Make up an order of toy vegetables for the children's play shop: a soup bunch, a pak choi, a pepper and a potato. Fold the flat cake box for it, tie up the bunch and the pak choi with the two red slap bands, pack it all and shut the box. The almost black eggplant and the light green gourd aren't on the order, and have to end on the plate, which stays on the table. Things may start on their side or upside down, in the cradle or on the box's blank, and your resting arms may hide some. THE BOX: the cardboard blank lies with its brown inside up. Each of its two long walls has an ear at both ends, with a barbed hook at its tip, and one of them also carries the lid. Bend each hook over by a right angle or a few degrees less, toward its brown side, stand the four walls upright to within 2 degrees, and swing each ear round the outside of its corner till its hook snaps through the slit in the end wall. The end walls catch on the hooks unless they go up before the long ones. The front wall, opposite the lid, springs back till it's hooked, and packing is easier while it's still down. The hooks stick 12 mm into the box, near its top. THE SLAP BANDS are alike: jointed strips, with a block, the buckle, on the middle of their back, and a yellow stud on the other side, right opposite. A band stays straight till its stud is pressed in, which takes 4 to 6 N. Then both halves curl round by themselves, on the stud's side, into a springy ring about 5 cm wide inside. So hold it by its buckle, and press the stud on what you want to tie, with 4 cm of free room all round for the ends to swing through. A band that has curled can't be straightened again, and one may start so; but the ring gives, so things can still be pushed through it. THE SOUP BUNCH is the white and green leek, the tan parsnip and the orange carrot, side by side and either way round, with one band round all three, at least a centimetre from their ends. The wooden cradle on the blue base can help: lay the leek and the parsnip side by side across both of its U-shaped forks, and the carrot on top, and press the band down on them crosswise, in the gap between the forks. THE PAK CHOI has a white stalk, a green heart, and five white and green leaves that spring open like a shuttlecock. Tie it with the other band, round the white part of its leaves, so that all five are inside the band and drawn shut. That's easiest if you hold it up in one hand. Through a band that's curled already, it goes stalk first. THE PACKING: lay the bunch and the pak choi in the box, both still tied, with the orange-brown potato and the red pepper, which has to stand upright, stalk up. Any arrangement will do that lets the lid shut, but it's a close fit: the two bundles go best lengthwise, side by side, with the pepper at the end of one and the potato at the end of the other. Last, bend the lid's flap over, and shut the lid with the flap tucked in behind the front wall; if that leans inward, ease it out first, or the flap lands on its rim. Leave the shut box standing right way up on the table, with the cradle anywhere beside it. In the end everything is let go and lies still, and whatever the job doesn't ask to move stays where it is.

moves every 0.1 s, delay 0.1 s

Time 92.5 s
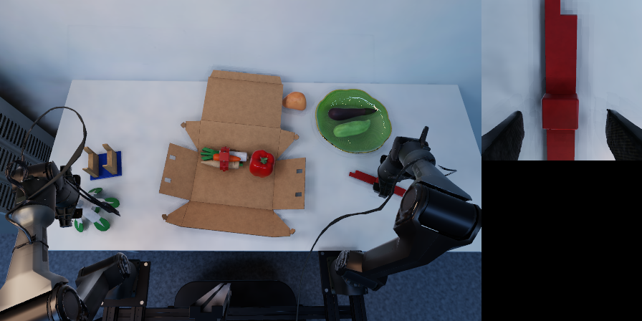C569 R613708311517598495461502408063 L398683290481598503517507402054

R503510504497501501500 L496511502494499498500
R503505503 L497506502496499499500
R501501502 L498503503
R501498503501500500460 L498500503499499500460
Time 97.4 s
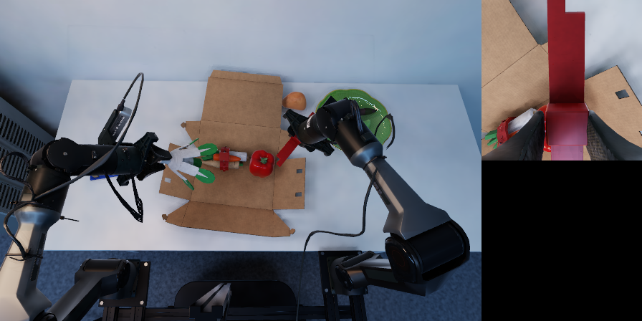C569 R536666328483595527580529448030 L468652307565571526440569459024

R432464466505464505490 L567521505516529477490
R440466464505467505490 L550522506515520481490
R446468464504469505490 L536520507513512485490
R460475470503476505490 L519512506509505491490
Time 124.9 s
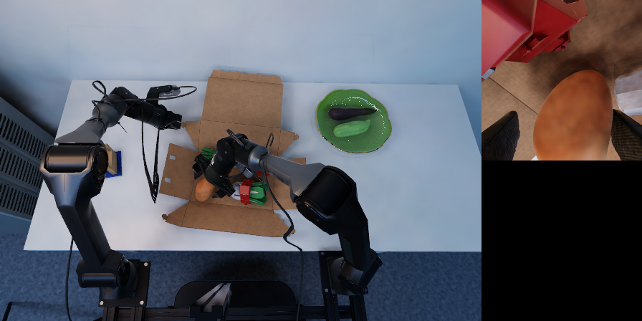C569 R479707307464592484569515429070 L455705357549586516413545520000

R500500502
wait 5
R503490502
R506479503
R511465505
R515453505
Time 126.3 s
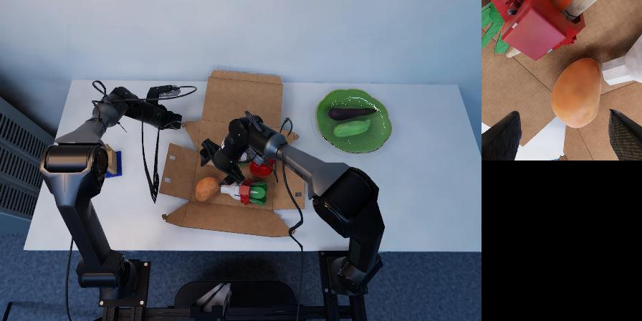C569 R488689315460591487569521431064 L455705357549586516413545520000

R566465533514488506489
R569469529515487506492
R570478528516486505485
R570485529518485504488
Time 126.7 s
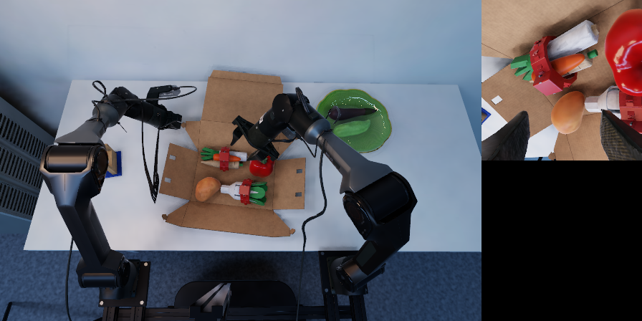C569 R511678328454589497574537444048 L455705357549586516413545520000

R570495530519484502482
R570501531520484501488
R571506528521484499483
R572509526521484497488
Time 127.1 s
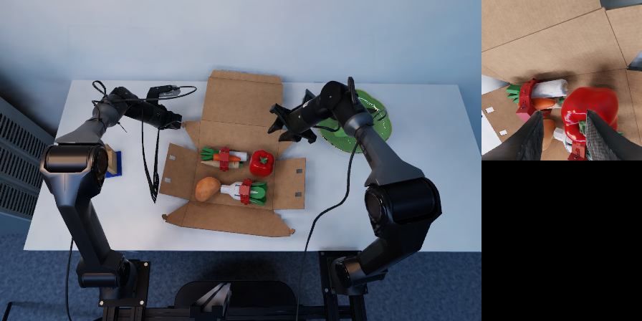C569 R534678339451587507581548466026 L455705357549586516413545520000

R572514522522484495482
R573518520523484493488
R554536517521486493487
R535551515518487494493
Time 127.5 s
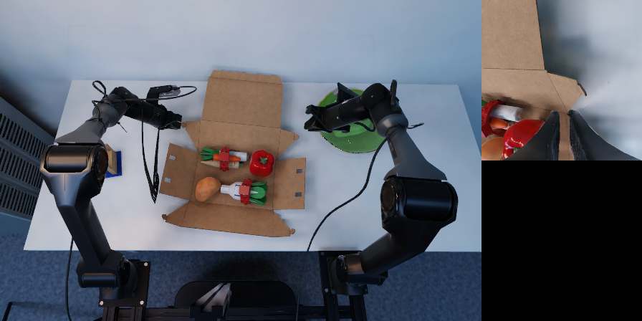C569 R558683347453586521587549492000 L455705357549586516413545520000

R505558508511492496500
R483558502505496497500
R478545498
R479533496
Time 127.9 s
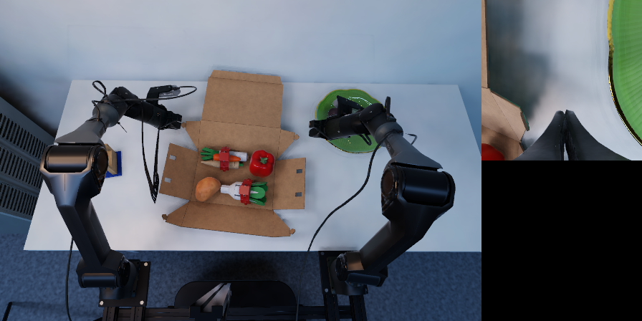C569 R558702349455585526588547501000 L455705357549586516413545520000

R487518496
R494509498
R497504498
R497503497
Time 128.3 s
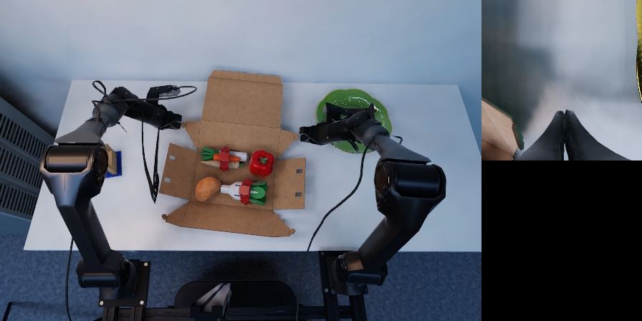C569 R555706348455585527589546502000 L455705357549586516413545520000

R497503497
R497503497
R497502497
R497502496
R497502497
R497503496
R497502496
R497502497
R497502497
R497502497
R497502497
R497502497
R498502497
R499502497
R499501498
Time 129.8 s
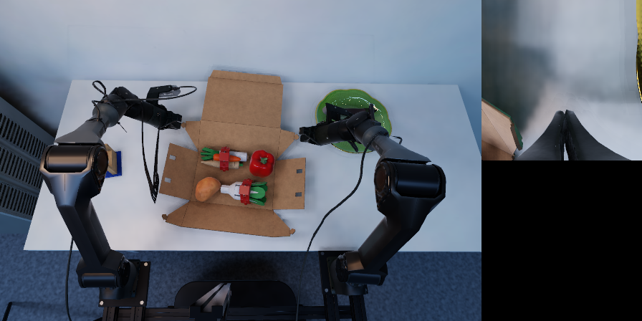C569 R555706348455585526589546502000 L455705357549586516413545520000

hold
hold
R492500501 L507500499
R485500501 L514500498
R480500502 L520499497
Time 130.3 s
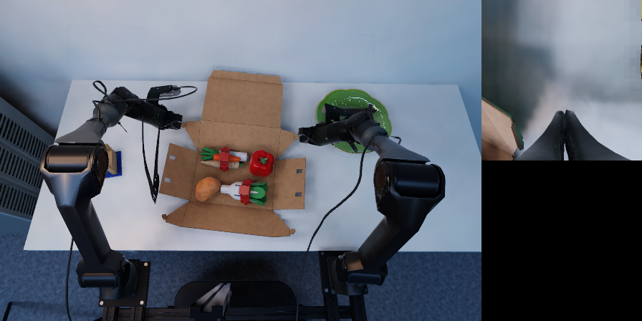C569 R553706348455585526589546502000 L456705357549586516413545521000

R479499502 L521498497
R482496501 L518495496
R485493500 L515491495
R488489498 L512487494
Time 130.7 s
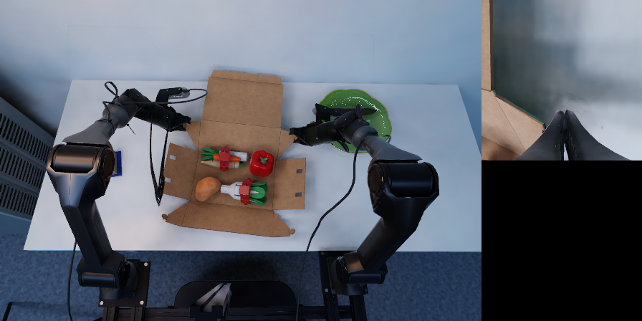C569 R547707348455586526589546501000 L461706356548587516413544521000

R487485496 L513483491
R484481494 L517480489
R480479493 L520479488
R478481493 L522482489
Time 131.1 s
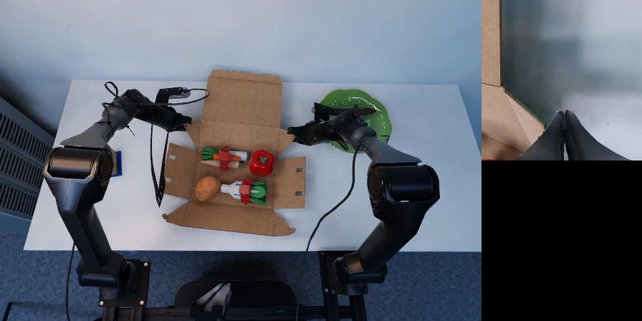C569 R546703347457586527590544501000 L463702354546587517412543520000

R478484493 L522485490
R484489494 L516489492
R491492496 L509492495
R502494497 L499494497
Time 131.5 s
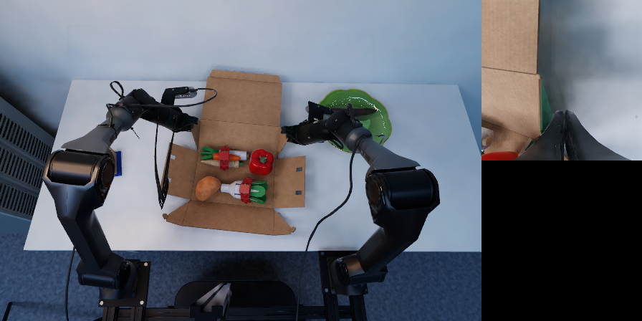C569 R541701346456586527589545500000 L468699353547586516413544521000

R509494497 L491495499
R516486493 L483487498
R522477491 L477478496
R520473490498505502500 L478473495497494497500
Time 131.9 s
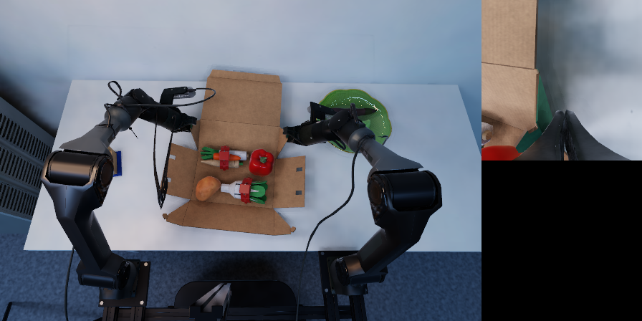C569 R544698345455585526589546501000 L465697352548586516413545520000

R516473490495511504500 L482472494495488495500
R508481491490521509500 L491479494489478491500
R502488493487530514500 L498487494484470489500
R499493494485535516500 L502492494481464486500
